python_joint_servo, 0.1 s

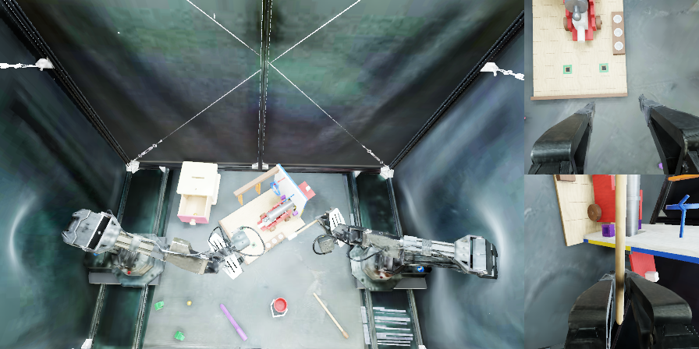R joints -17 -41 64 -40 27 -23, 139 -225 163, 47 57 -68, 59 37 72, 8. L joints -13 -5 21 32 56 -64, 6 71 201, 35 -43 -83, -80 -60 -3, 44. Camera -209 9 1248, 44 -1 -90, 2 -100 2
right.servo_j([-0.291, -0.710, 1.110, -0.704, 0.469, -0.406])
right.gripper.move(0.008)
left.servo_j([-0.231, -0.087, 0.361, 0.561, 0.983, -1.112])
left.gripper.move(0.044)

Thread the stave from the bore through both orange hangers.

right.servo_j([-0.157, -0.582, 1.054, -0.992, 0.488, -0.081])
right.gripper.move(0.000)
left.servo_j([-0.233, -0.094, 0.342, 0.564, 0.970, -1.113])
